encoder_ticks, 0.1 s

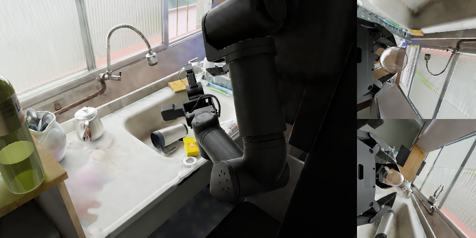R joints 22 -22 -14 -120 -74 54 36, 341 -99 373, 48 88 3, 43 -21 -88, 95. L joints 28 18 -22 -118 105 13 -12, 355 -22 352, 79 -61 11, 7 27 96, 82. Camera -278 683 817, 57 -58 -58, -71 -70 0
2304,1794,1890,683,1201,2658,2454,95,2369,2250,1799,700,3240,2195,1910,82

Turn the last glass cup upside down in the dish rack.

2301,1800,1901,681,1204,2654,2444,95,2368,2251,1800,701,3242,2196,1908,41
